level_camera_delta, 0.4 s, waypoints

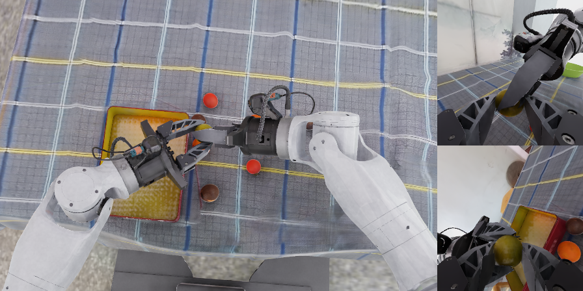R -30 870 242, -91 38 17, 42 84 33, 30. L -27 867 246, 83 22 51, 53 -7 -84, 32. Camera 1035, 0 97 25, 100 0 0

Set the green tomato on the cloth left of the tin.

R511495498500500500522 L501500499499501499495
